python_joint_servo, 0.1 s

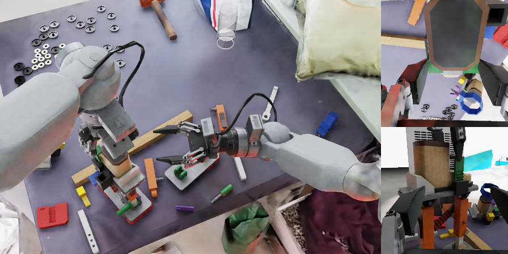R joints -16 53 -42 49 80 37 -68, 573 -76 221, 27 95 18, 96 -27 0, 75. L joints -47 -79 90 -72 -10 -20 67, 598 38 261, 17 4 -98, -29 96 -1, 57. Camera 107 52 1030, 50 -23 -84, -42 -91 0
right.servo_j([-0.288, 0.926, -0.728, 0.858, 1.388, 0.646, -1.192])
right.gripper.move(0.075)
left.servo_j([-0.823, -1.373, 1.571, -1.251, -0.172, -0.354, 1.166])
left.gripper.move(0.057)

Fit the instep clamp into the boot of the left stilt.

left.servo_j([-0.796, -1.371, 1.555, -1.250, -0.147, -0.350, 1.173])
left.gripper.move(0.043)
